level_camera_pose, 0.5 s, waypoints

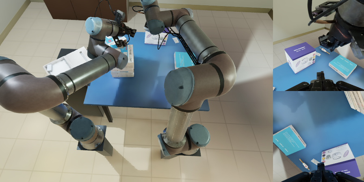R 156 631 829, 32 86 41, -84 6 54, 0. L -1 592 751, 61 54 58, 71 -5 -70, 0. Camera 986, 2 87 49, 100 -2 0
R539658457532586541416506554000 L500648438561554558571495430000

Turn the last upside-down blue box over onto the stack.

R548655462544587521416532544000 L513644437567557548573463442000
